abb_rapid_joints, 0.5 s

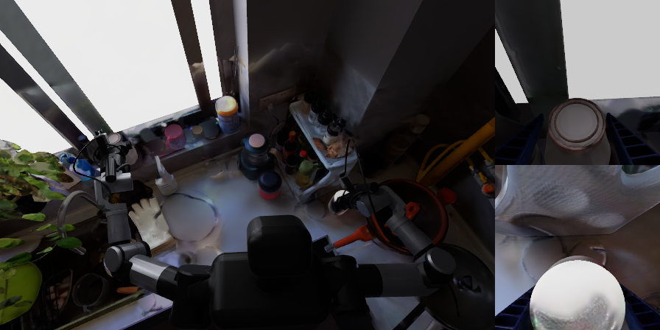R joints -1 -86 2 -116 -78 57 -83, 372 -377 132, 44 16 -89, 35 -94 0, 87. L joints -36 65 3 -68 44 35 75, 622 599 347, 92 29 -26, 30 -95 0, 79. Camera -88 41 1352, 48 0 -88, -5 -100 -2
T_ROB_R: MoveAbsJ [-0.9,-85.6,2.3,-116.1,-77.6,56.9,-82.8], vmax, fine, tool0;
T_ROB_R: g_MoveTo 87.5;
T_ROB_L: MoveAbsJ [-35.6,65.3,3.1,-68.0,43.8,34.5,75.1], vmax, fine, tool0;
T_ROB_L: g_MoveTo 78.8;

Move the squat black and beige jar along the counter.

T_ROB_R: MoveAbsJ [-0.1,-86.0,1.1,-116.6,-78.0,56.8,-82.7], vmax, fine, tool0;
T_ROB_R: g_MoveTo 63.5;
T_ROB_L: g_MoveTo 79.7;
